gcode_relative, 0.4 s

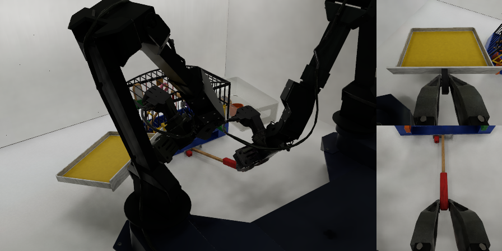R 121 -24 71, 59 4 -81, 5 -100 -2, 15. L 169 222 169, 62 39 -68, 54 -84 0, 12. Camera -485 553 668, 72 -48 -50, -56 -83 0

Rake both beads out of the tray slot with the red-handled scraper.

T1 G91 G1 X-11.2 Y0.5 Z2.6 A-0.3 B1.2 C-0.2 S0.0
T2 G91 G1 X0.0 Y0.0 Z0.0 A0.0 B0.0 C0.0 S0.0
